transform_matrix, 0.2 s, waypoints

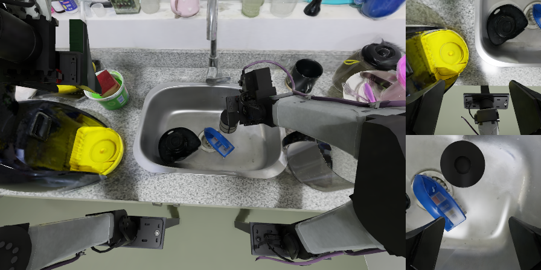R 379 -123 182, 55 9 -83, 17 -98 1, 87. L 271 273 470, 47 1 -88, -1 -100 -2, 87. Camera 55 3 715, 43 4 -90, 5 -100 -2
right matrix: 0.817 0.174 0.549 0.379 0.152 -0.985 0.086 -0.123 0.556 0.013 -0.831 0.182; gripper: 0.087
left matrix: 0.882 -0.010 0.472 0.271 -0.018 -1.000 0.013 0.273 0.472 -0.020 -0.882 0.470; gripper: 0.087

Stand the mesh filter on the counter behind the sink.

right matrix: 0.751 0.165 0.639 0.398 0.126 -0.986 0.106 -0.100 0.648 0.001 -0.762 0.128
